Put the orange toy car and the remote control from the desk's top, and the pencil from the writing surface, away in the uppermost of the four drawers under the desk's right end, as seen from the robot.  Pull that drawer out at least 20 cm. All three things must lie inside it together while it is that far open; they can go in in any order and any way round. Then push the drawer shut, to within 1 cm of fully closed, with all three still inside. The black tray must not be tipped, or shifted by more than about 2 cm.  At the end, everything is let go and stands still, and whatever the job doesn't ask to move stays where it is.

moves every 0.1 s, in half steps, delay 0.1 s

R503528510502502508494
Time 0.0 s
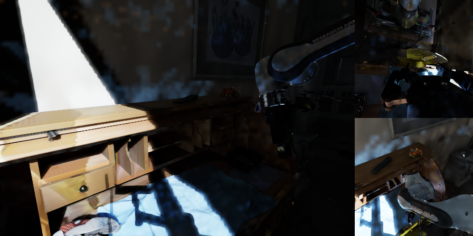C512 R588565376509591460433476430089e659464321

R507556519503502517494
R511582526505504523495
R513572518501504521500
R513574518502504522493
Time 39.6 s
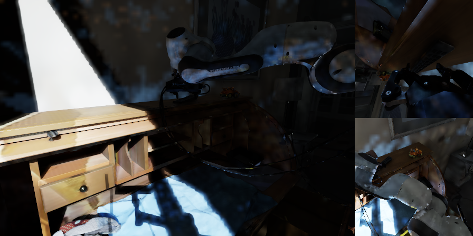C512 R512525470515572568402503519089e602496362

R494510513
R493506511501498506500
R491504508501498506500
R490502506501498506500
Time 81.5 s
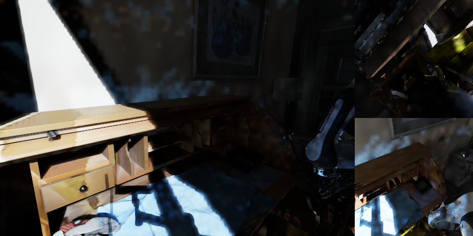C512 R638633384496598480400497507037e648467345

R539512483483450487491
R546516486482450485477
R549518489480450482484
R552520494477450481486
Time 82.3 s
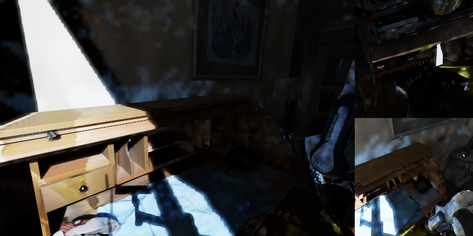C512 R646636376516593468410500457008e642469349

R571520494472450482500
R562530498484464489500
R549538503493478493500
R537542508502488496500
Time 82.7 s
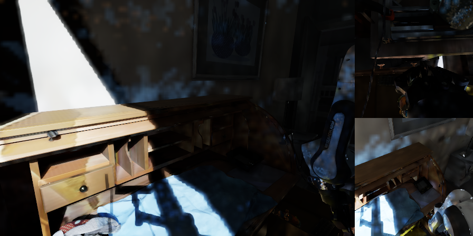C512 R652639373526590463421498439008e637472353

R527534507502494496500
R523532503503498498500
R518530503503500498500
R516530504504500500500
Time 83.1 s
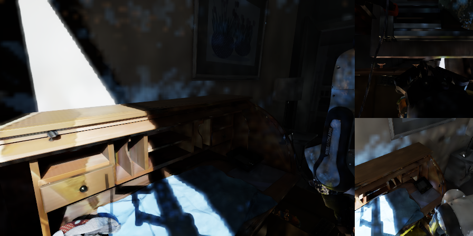C512 R655643373526591467423499436008e633475357

R517530501504500500500
R517530501504502500500
R516530500503502501500e493526542
R514524501
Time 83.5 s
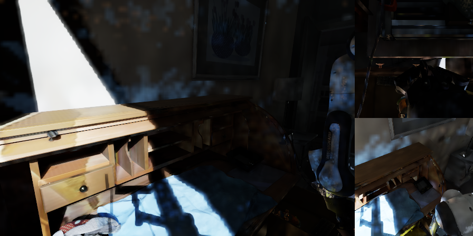C512 R656645372525592470423499436008e632476360

R514520503
R512514504
R510512505
R509512504
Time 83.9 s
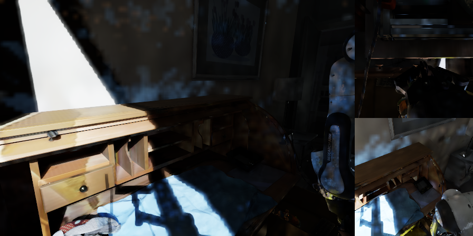C512 R656647372523592470423499436008e632477362

R509512504
R509510506
R507508507
R505506509
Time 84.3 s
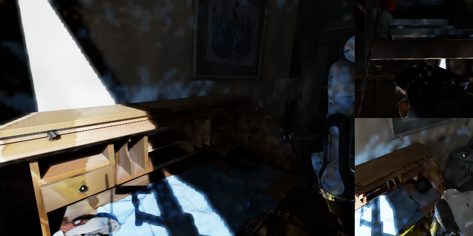C512 R657648372524592469423499437008e632478363

R503504505
hold
hold
hold
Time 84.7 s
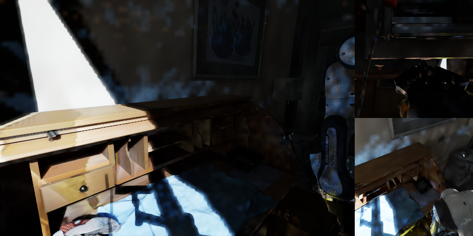C512 R658649373525592469423500436008e631479364

R497496499
R497496499
R497496499
R497496499
R497496499
R497496499
R497496499
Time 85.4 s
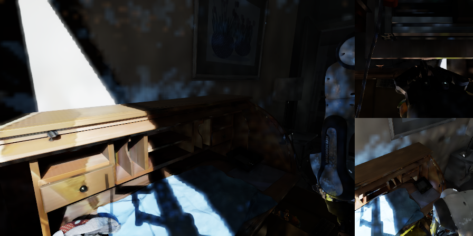C512 R658649373525592469423500436008e631479364

R487496513504500502500
R475498525508500505500
R456498548512500509500
R444498565516500514500
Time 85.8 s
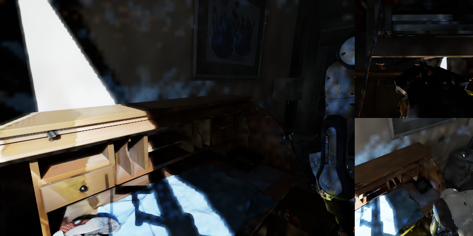C512 R656648374524593471423500436008e631479364

R450498556514502512500
R442498573518502515500
R434498584520500518500
R437498581519500516500
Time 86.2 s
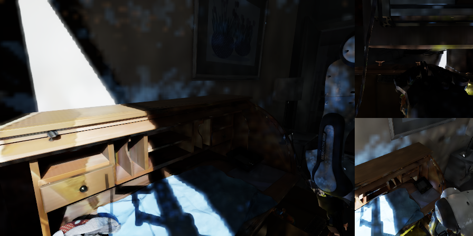C512 R651649381520595476423500436008e633479364

R432498588520500518500
R431498591523498519500
R438498582520498518500
R437498585520498518500
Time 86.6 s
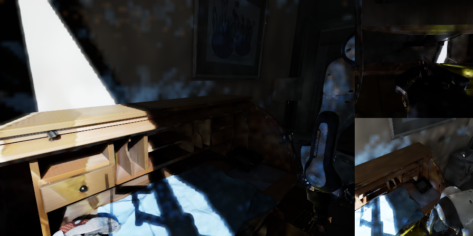C512 R641648393511598486422500437008e635479366

R436500588520498518500
R445500578518496515500
R447504574517496513500
R448508569517496513500
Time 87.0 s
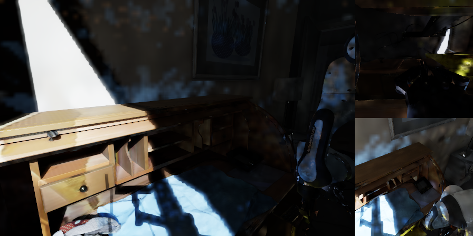C512 R634647402505600493422499437008e638479367

R460512550512496509500
R473516533509496506500
R498524504506498506500
R512530486506498506500
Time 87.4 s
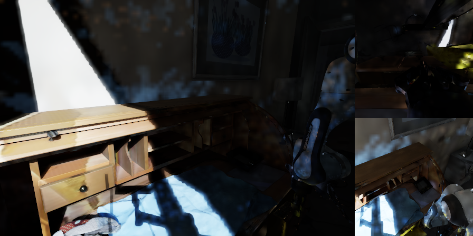C512 R630646408500600500422500437008e640480369

R523534472506498506500
R522530470
R519528465
R514524468501494502500
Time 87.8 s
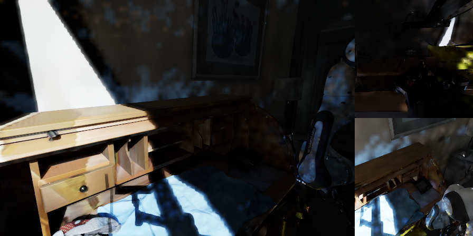C512 R633648407498600503421500438008e643481372

R511522468501494502500
R511522468502494503500
R514522468501494502500
R514520468501494502500
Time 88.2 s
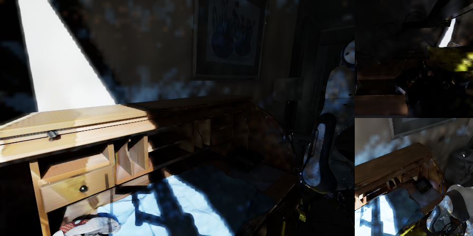C512 R635650405496600505421500438008e644483374

R512520469501494502500
R507518473501494502500
R504516476501494502500
R502514480498494501500
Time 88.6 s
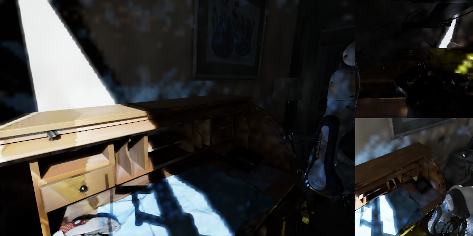C512 R637651403496600506421500438008e646484375

R499514482498494501500
R498512485498494501500
R498512485498494501500
R499512487
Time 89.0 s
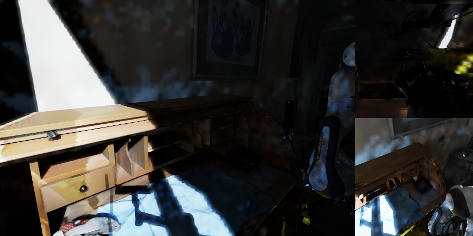C512 R637651402495600506422500437008e647484376

R501510490
R501506495
hold
hold
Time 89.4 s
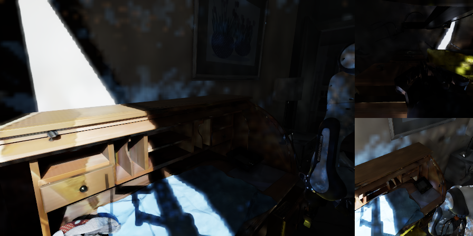C512 R637653401495600505423499436008e647486378

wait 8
R499512503
R499528503503500501500
R499544503504500502500
R500560500505500504500
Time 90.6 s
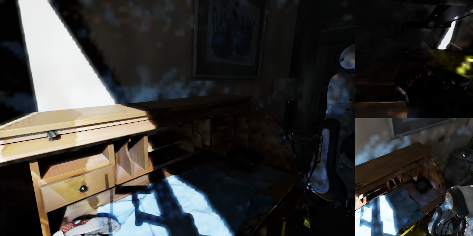C512 R637653401495600506423500436008e647487379

R488554512506500506500
R478542525507500507500
R460528546511498510500
R452518555513498513500
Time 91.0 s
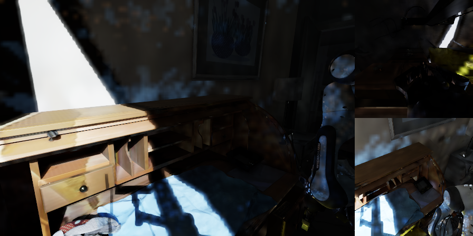C512 R635658403492599510423501437008e647493385

R456514548510500513500
R455512546510500513500
R456512548509500511500
R455510546509502511500
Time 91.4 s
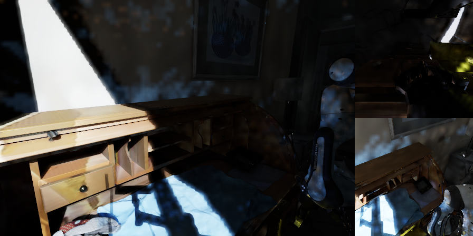C512 R631658409488598515424501435008e649496387

R459510544508502509500
R464510536508502509500
R466510532507502507500
R468510529507502507500
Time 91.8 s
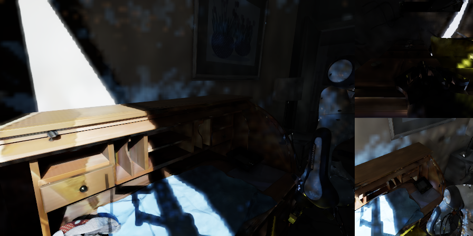C512 R628658413486597518424501435008e649497388

R470510528505502509500
R470510528505502509500
R472510524504502507500
R475510520504502507500
